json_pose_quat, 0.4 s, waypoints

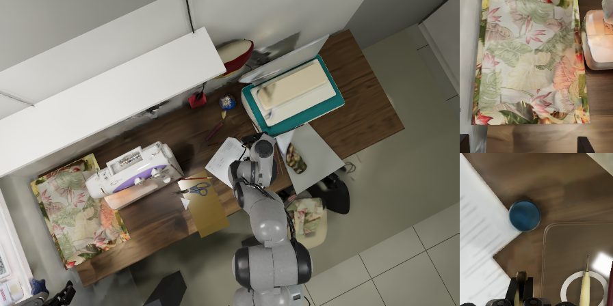R 488 -509 61, -2 -1 -100, -18 -98 1, 8. L 344 358 383, 44 -1 -90, 0 -100 1, 88. Camera 422 -338 1489, 10 -5 -99, -41 -91 0
{"right": {"position": [0.488, -0.509, 0.061], "rotation": [0.004, 0.996, -0.092, -0.008], "gripper": 0.008}, "left": {"position": [0.344, 0.358, 0.383], "rotation": [0.004, 0.974, -0.001, 0.228], "gripper": 0.088}}

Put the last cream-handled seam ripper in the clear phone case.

{"right": {"position": [0.462, -0.527, 0.065], "rotation": [0.003, 0.995, -0.101, -0.003], "gripper": 0.000}}
